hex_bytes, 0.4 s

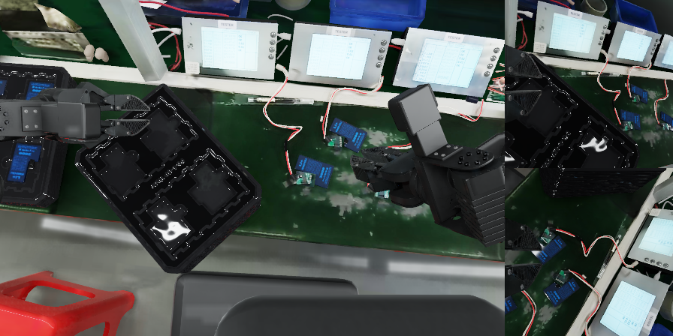R 186 659 174, -29 88 39, 86 6 50, 17. L -186 650 246, 58 76 29, -4 39 -92, 17. Camera 844, 0 97 23, 100 0 0

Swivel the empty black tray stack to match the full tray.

7E45EC85288671F788D9D8767F888463D7E6B56D92
